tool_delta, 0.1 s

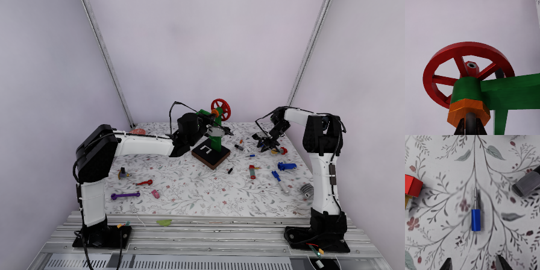R 326 602 602, -50 86 -9, -18 0 98, 39. L 43 368 584, 54 -3 84, -8 99 9, 9. Camera 666, -1 64 77, 100 2 0

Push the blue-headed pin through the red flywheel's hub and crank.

R500504526499500499501 L502499502501502500491
